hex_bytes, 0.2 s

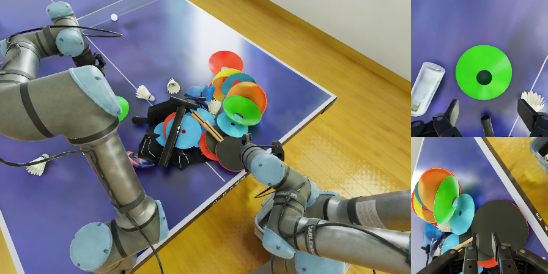R 145 785 468, -2 77 64, 8 64 -76, 24. L -468 738 770, 0 100 -1, 49 1 87, 88. Camera 922, 0 83 55, 100 0 0

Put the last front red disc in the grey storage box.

50E81387092C8DA910BA2800800800800800800000
